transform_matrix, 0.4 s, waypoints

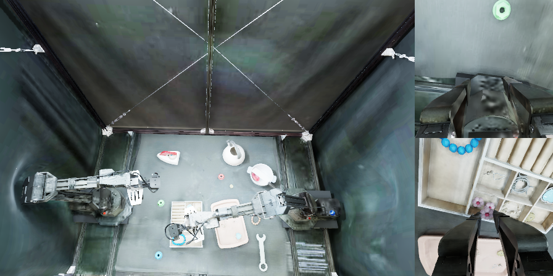R -97 42 55, 1 -1 -100, 93 36 1, 13. L 35 318 131, 0 0 -100, -98 -22 0, 39. Camera -221 12 1251, 44 -1 -90, 2 -100 2
right matrix: -0.364 0.931 0.009 -0.097 0.931 0.364 -0.009 0.042 -0.012 0.005 -1.000 0.055; gripper: 0.013
left matrix: 0.222 -0.975 0.001 0.035 -0.975 -0.222 0.003 0.318 -0.002 -0.002 -1.000 0.131; gripper: 0.039

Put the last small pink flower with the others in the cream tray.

right matrix: -0.366 0.931 0.011 -0.097 0.931 0.366 -0.006 0.043 -0.010 0.008 -1.000 0.043; gripper: 0.000
left matrix: 0.222 -0.975 0.001 0.035 -0.975 -0.222 0.002 0.318 -0.002 -0.002 -1.000 0.131; gripper: 0.040
